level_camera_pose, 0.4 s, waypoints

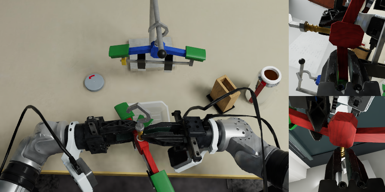R 5 470 172, -96 -27 -10, 15 -18 -97, 6. L -14 508 195, 99 -12 8, 14 91 -39, 14. Camera 670, 0 89 46, 100 0 0
R501618293404473490515482403006 L497627299599488508514591461014

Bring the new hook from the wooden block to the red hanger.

R502620293404474491515482403000 L497627299599488508514591461000
